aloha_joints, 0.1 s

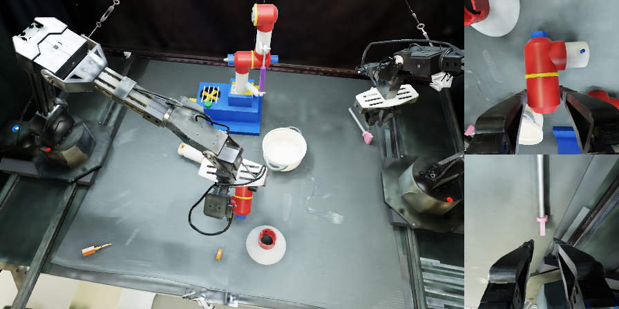R joints -57 -15 51 1 57 11, 167 -350 72, -4 -3 -100, 37 -93 1, 25. L joints -12 25 0 11 54 80, -65 -23 69, 10 -23 -97, 15 97 -21, 42. Camera -426 -59 777, 53 9 -84, 15 -99 -2
[-0.212, 0.439, 0.003, 0.190, 0.940, 1.391, 0.67, -0.993, -0.269, 0.886, 0.026, 0.993, 0.200, 0.40]

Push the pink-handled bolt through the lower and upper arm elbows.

[-0.210, 0.455, 0.005, 0.193, 0.929, 1.395, 0.00, -0.993, -0.269, 0.886, 0.026, 0.993, 0.200, 0.42]
